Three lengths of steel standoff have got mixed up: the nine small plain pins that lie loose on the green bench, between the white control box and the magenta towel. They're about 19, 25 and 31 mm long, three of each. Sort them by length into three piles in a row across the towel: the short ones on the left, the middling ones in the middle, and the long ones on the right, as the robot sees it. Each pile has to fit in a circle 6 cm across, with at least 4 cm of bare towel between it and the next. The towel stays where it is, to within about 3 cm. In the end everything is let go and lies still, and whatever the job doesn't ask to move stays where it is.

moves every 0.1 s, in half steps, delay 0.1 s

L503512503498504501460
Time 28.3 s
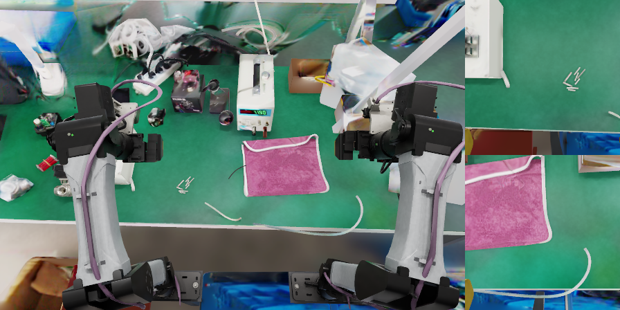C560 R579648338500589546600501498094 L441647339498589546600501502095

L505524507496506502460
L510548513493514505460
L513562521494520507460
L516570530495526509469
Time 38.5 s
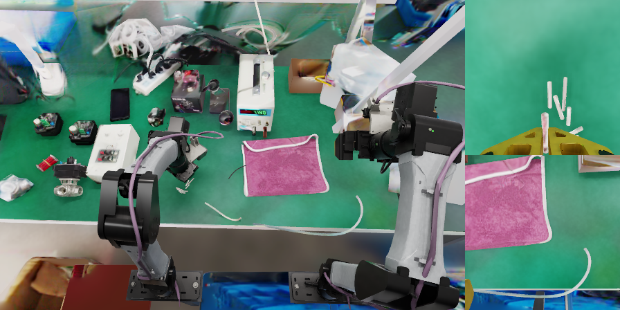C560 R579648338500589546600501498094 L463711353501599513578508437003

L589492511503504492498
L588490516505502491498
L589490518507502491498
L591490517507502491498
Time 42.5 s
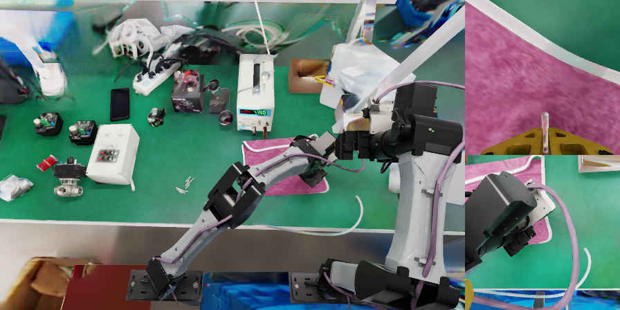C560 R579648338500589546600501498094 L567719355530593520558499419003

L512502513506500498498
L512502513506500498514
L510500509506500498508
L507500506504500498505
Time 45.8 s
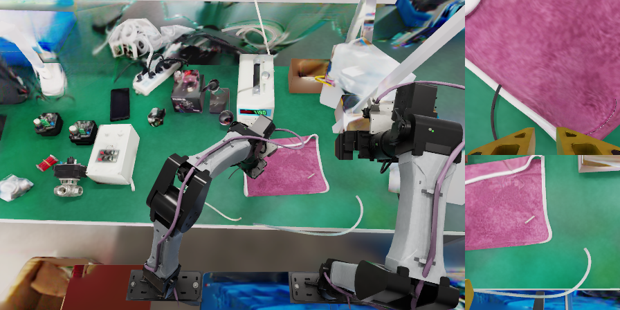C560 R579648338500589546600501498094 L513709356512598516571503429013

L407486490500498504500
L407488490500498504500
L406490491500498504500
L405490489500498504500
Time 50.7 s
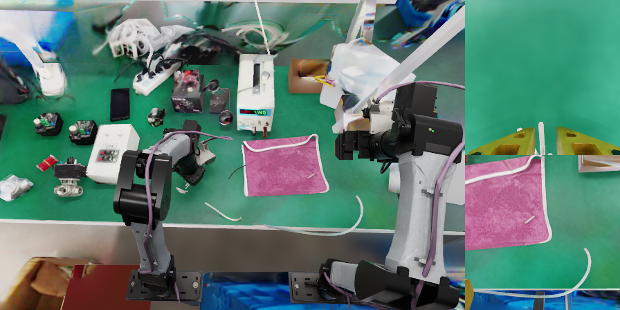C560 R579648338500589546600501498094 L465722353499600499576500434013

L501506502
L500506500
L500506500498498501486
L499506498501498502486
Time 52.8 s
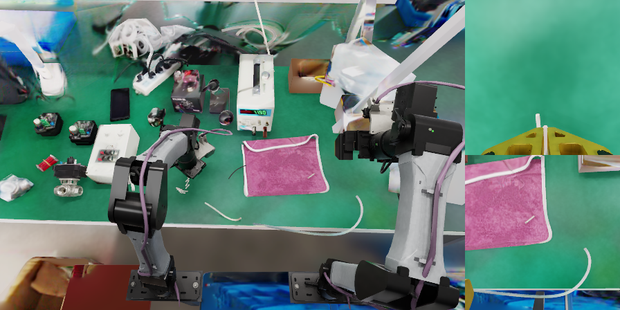C560 R579648338500589546600501498094 L466714357501600509577506436002

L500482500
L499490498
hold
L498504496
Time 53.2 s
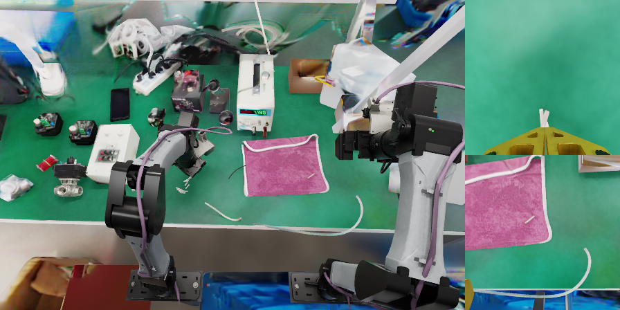C560 R579648338500589546600501498094 L466711357501599513577507437000

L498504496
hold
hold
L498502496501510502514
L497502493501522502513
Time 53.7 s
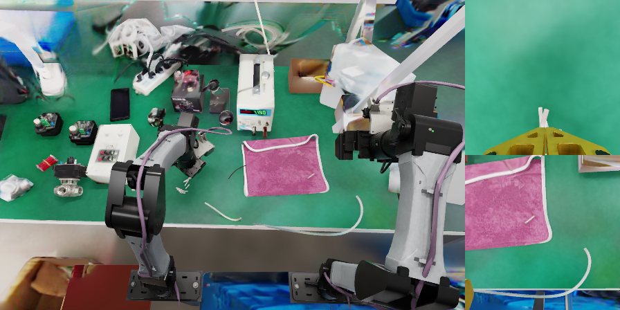C560 R579648338500589546600501498094 L466712356501599512577507436002

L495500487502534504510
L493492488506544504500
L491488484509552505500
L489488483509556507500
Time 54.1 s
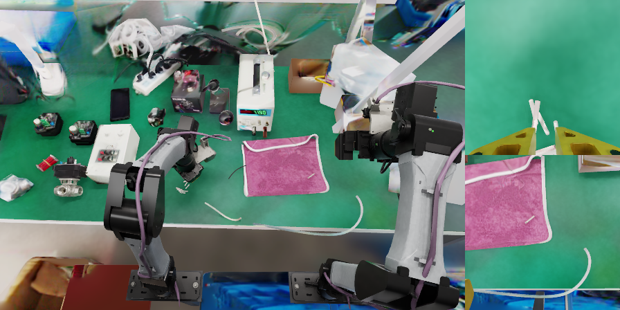C560 R579648338500589546600501498094 L465712352500599510564507424012

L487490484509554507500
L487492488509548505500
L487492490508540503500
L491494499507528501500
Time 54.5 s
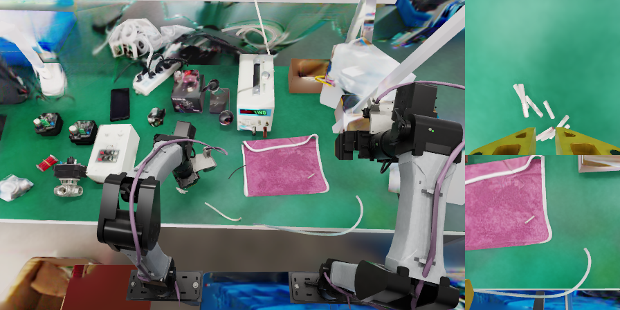C560 R579648338500589546600501498094 L463712347500599511544510411012

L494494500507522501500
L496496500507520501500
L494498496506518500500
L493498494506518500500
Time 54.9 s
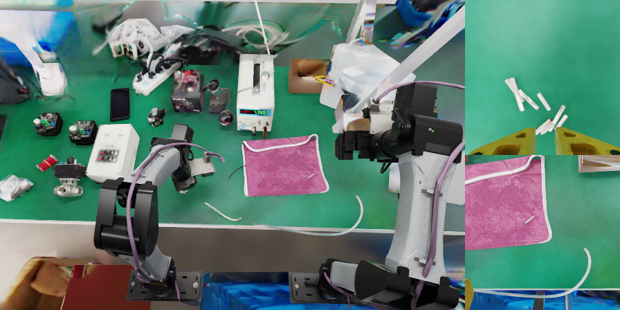C560 R579648338500589546600501498094 L462712345500599512535511407012

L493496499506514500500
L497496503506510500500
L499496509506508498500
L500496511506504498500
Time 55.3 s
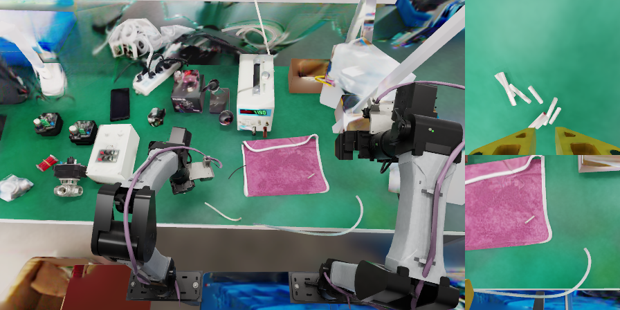C560 R579648338500589546600501498094 L461712344500599513530512405012

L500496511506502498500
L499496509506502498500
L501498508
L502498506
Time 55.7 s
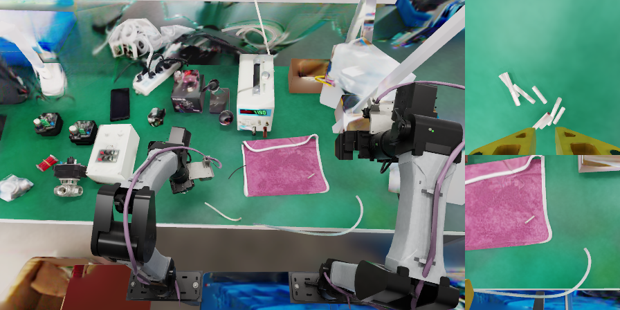C560 R579648338500589546600501498094 L461711345500599514529514405012

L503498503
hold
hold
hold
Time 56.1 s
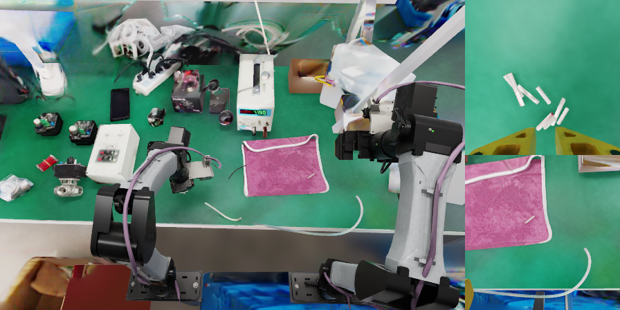C560 R579648338500589546600501498094 L461711345501599515529514405012

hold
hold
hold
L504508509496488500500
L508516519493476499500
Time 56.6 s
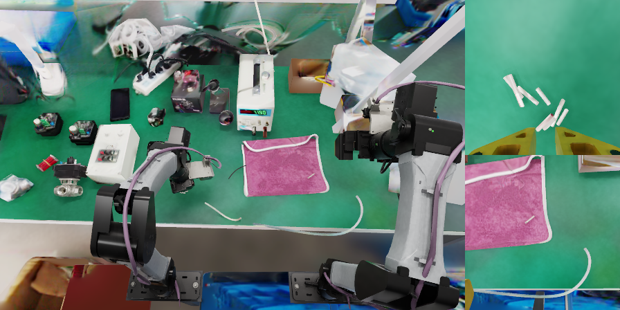C560 R579648338500589546600501498094 L461711345501599515529514405012

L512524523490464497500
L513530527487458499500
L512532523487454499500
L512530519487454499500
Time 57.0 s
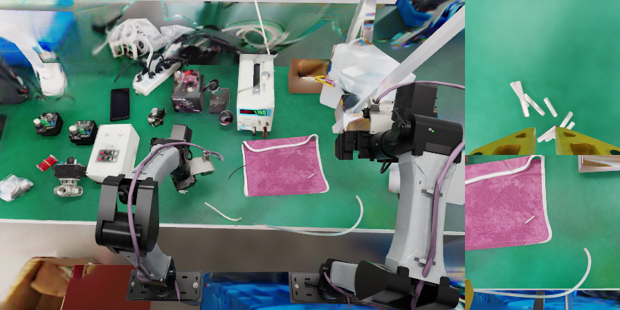C560 R579648338500589546600501498094 L462715349501599511545510411012

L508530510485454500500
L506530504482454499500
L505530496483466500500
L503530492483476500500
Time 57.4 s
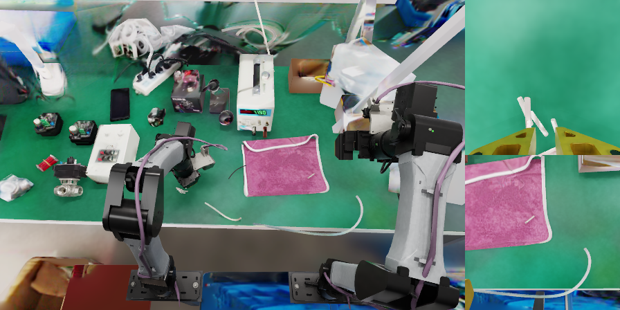C560 R579648338500589546600501498094 L463718351500600506562505421012

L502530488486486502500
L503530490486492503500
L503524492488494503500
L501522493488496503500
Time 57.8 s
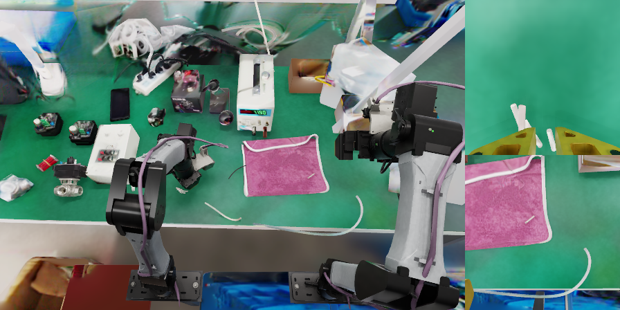C560 R579648338500589546600501498094 L463721350500600503565502424012

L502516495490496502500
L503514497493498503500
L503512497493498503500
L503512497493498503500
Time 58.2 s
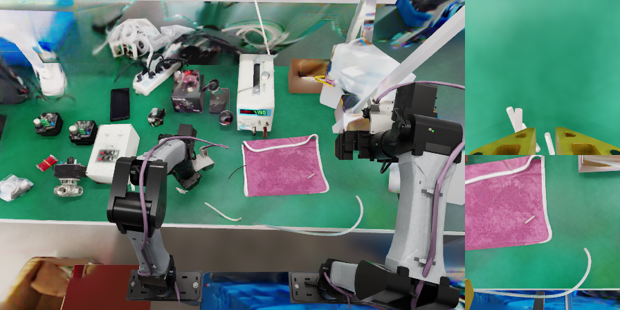C560 R579648338500589546600501498094 L463722349500600502565501424012

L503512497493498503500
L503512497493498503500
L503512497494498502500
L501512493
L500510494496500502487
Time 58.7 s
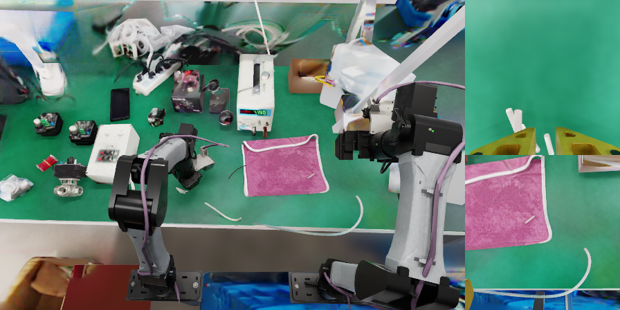C560 R579648338500589546600501498094 L463722349499600500566501425012

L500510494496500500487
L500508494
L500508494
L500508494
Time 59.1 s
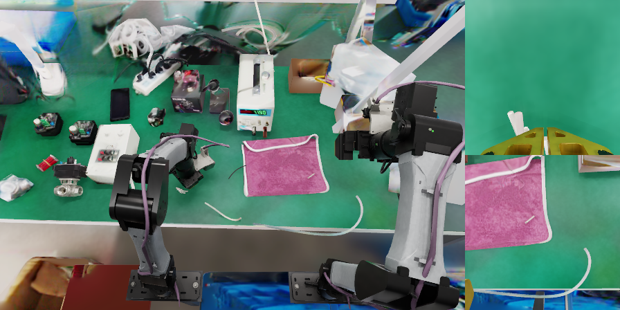C560 R579648338500589546600501498094 L463722350499600500566501425002

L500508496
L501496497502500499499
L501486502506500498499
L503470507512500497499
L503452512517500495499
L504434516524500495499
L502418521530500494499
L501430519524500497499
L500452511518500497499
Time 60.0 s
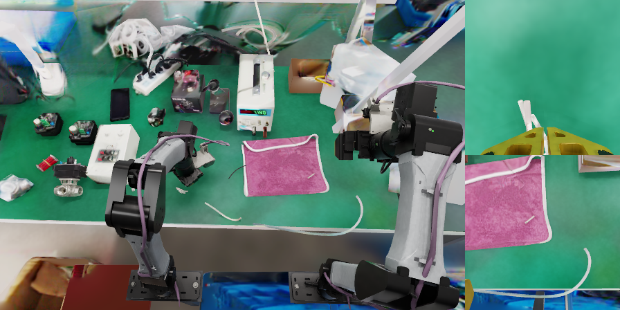C560 R579648338500589546600501498094 L464715352500600508566506425002

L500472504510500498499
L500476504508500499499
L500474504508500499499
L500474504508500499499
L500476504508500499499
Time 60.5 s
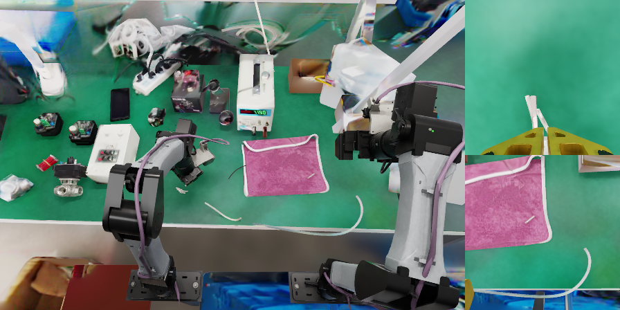C560 R579648338500589546600501498094 L464714352500600510566507425002

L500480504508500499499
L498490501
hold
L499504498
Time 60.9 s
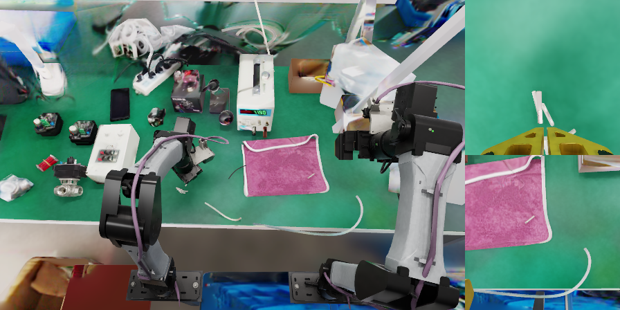C560 R579648338500589546600501498094 L464711352501599513566509426002

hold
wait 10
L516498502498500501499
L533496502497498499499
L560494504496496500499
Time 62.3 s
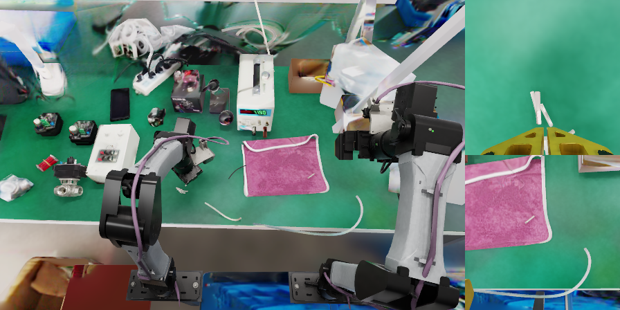C560 R579648338500589546600501498094 L467711352501599513566509425002

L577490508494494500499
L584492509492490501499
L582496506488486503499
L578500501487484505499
